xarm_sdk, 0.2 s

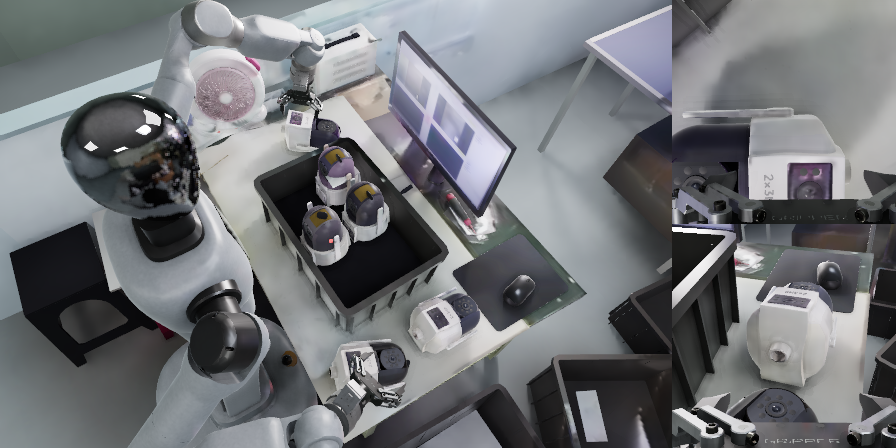R 297 -331 183, 78 23 -58, 26 -96 -2, 102. L 486 522 159, -11 7 -99, -80 58 13, 101. Camera 32 -534 1346, 26 45 -85, 87 -49 0
right.set_servo_cartesian([296.7, -331.4, 182.6, -177.9, -54.6, 13.6])
right.set_gripper_position(850)
left.set_servo_cartesian([486.1, 522.5, 158.5, 172.3, -0.5, -125.7])
left.set_gripper_position(847)

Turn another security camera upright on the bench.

left.set_servo_cartesian([485.4, 523.9, 151.5, 172.4, -0.4, -125.5])
left.set_gripper_position(850)
